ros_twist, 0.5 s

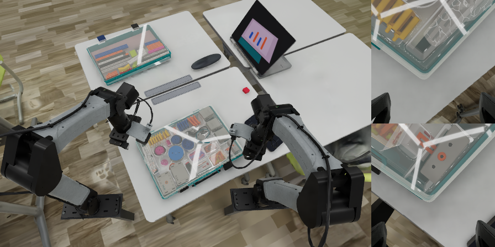R 172 -281 83, -3 8 -100, 91 -41 -6, 80. L 232 169 85, -7 -8 -99, -93 36 4, 80. Camera -95 -18 830, 45 -3 -89, -5 -100 1

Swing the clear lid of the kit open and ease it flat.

right_twist: {linear: {x: 0.021, y: 0.000, z: 0.003}, angular: {x: 0.35, y: 0.32, z: -0.46}}
right_gripper: {position: 0.079}
left_twist: {linear: {x: -0.060, y: -0.020, z: 0.022}, angular: {x: -0.47, y: -0.22, z: -0.12}}
left_gripper: {position: 0.077}
